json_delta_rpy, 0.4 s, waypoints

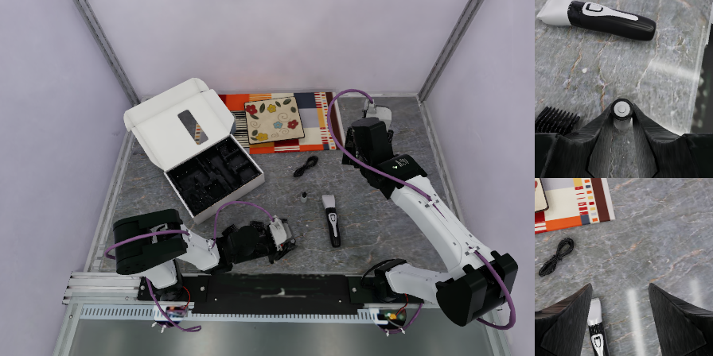R 323 -232 230, 81 -14 -57, -15 -99 3, 58. L 125 -47 44, 32 -90 -29, -94 -34 1, 18. Camera -165 -4 944, 49 4 -87, 1 -100 -3

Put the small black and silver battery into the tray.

{"right": {"rotation": {"roll": 0.0, "pitch": -0.1, "yaw": 0.0}, "grip": 0.67}, "left": {"position": {"x": 12.6, "y": 18.3, "z": 42.6}, "rotation": {"roll": 0.0, "pitch": 0.5, "yaw": 0.5}, "grip": 0.00}}
